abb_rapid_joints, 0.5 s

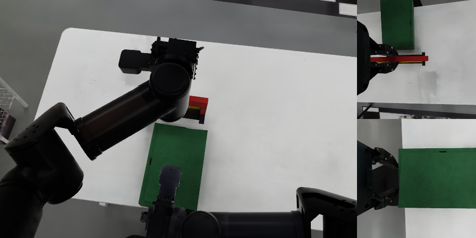R joints -41 -13 102 -97 -120 -10 -79, 192 69 16, 7 -1 -100, -4 -100 0, 70. L joints -52 13 -63 -73 135 -49 86, 516 83 144, 7 0 -100, 100 -3 7, 16. Camera 141 28 926, 37 4 -93, 12 -99 0
T_ROB_R: MoveAbsJ [-41.1,-13.0,101.7,-96.8,-120.4,-9.9,-78.6], vmax, fine, tool0;
T_ROB_R: g_MoveTo 69.5;
T_ROB_L: MoveAbsJ [-52.1,12.7,-63.3,-73.1,135.2,-49.1,86.1], vmax, fine, tool0;
T_ROB_L: g_MoveTo 16.1;

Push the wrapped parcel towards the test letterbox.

T_ROB_R: g_MoveTo 70.1;
T_ROB_L: MoveAbsJ [-55.7,9.5,-70.0,-68.1,143.8,-51.8,82.3], vmax, fine, tool0;
T_ROB_L: g_MoveTo 0.0;
